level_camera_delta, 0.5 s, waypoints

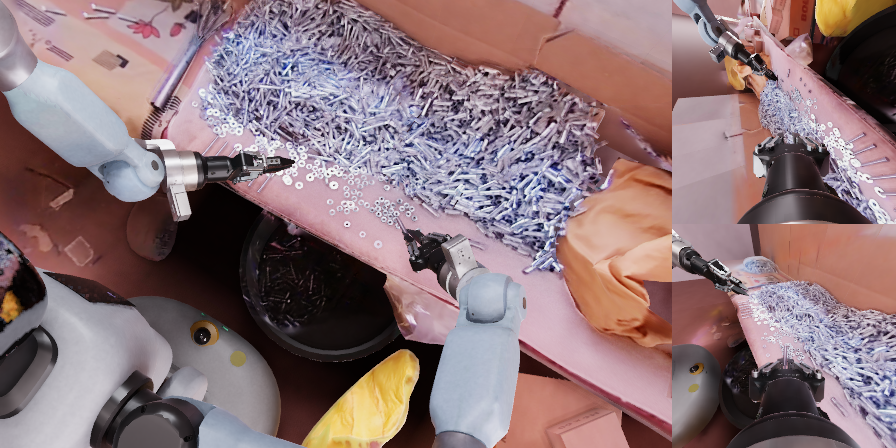R 142 1136 346, -36 71 60, 86 1 50, 9. L -93 1079 472, 89 38 24, -40 92 3, 21. Camera 1231, 0 95 31, 100 0 0

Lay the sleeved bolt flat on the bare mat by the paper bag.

R563510465496506498491 L496503504500499501501
